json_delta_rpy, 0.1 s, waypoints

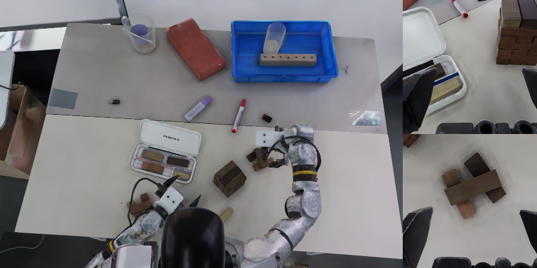R 331 -225 70, 3 27 -96, 100 -6 1, 81. L 214 31 85, 72 -59 -36, -65 -75 -8, 81. Camera -16 -16 1086, 37 1 -93, 1 -100 0

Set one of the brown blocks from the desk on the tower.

{"right": {"position": {"x": -0.1, "y": 18.5, "z": 7.9}, "rotation": {"roll": -10.6, "pitch": 2.1, "yaw": 21.2}}, "left": {"position": {"x": -21.8, "y": -57.8, "z": -17.4}, "rotation": {"roll": -9.1, "pitch": -3.4, "yaw": -9.0}}}
